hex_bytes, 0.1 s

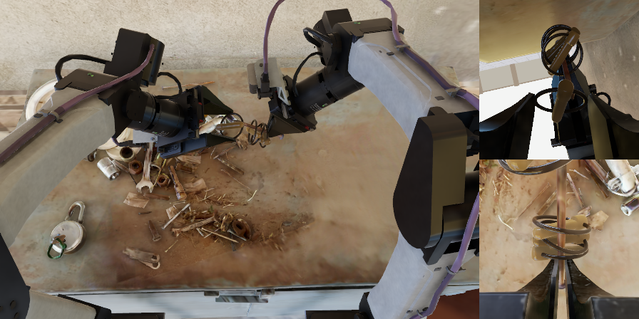R 61 578 342, -75 66 -10, -12 1 99, 5. L -25 532 321, 61 76 22, -7 -22 97, 48. Camera 692, 0 90 44, 100 0 0

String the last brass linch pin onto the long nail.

800800800800800800FFF7E97FB84882D7FF80BA5D
